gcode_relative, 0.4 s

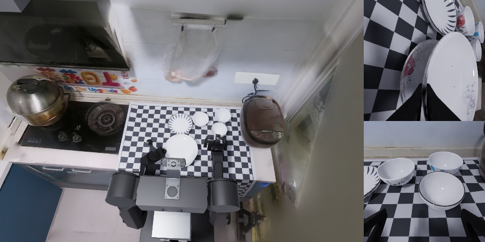R 448 -223 109, 93 2 -36, 1 -100 -2, 99. L 342 94 93, 61 -47 -64, 16 -72 68, 6. Camera -192 -45 1345, 52 3 -85, 6 -100 0

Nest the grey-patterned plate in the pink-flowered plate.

T2 G91 G1 X-1.7 Y-2.3 Z-24.6 A0.0 B0.4 C-0.5 S0.0
